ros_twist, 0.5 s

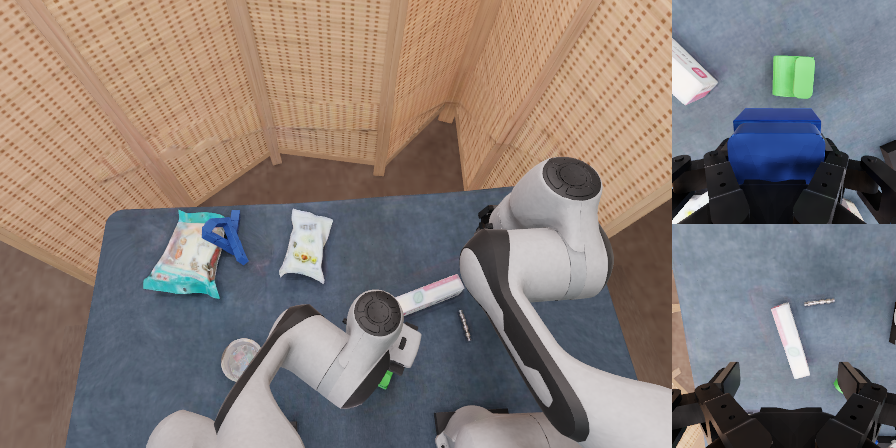R 337 -239 339, 4 1 -100, -100 0 -4, 85. L 203 -3 182, 0 1 -100, -90 44 1, 61. Camera 78 54 1122, 40 -1 -91, -5 -100 -1

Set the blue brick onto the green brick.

right_twist: {linear: {x: 0.000, y: 0.000, z: 0.000}, angular: {x: 0.00, y: 0.00, z: 0.00}}
right_gripper: {position: 0.085}
left_twist: {linear: {x: -0.071, y: -0.069, z: -0.076}, angular: {x: 0.00, y: 0.00, z: -0.04}}
left_gripper: {position: 0.021}
